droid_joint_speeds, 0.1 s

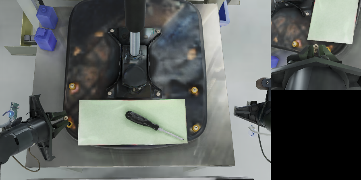R joints -7 54 -42 2 53 -2, 226 -322 128, 49 -6 -87, 12 99 0, 24. L joints -2 50 -36 -33 54 -81, 201 192 128, 46 -46 -76, -88 -17 -44, 7. Camera 27 3 919, 30 0 -95, -2 -100 0

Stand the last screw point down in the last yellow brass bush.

[0.00, 0.00, 0.00, 0.00, 0.00, 0.00, 0.72, 0.28, -0.06, 0.10, -0.22, 0.09, -0.31, 0.96]
